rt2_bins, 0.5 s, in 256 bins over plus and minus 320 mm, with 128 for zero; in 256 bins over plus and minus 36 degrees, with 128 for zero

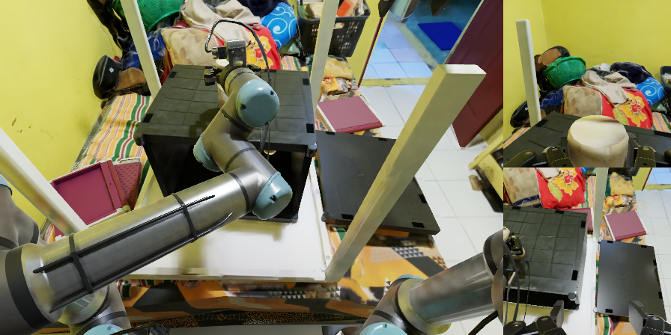R 389 -240 751, 45 -1 -89, 2 -100 2, 73. L 621 52 511, 91 25 -33, 26 -97 -2, 60. Camera -27 -7 907, 62 -1 -79, -1 -100 1

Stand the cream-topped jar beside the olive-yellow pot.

0 128 128 128 128 128 128 44 127 128 131 128 128 128 196
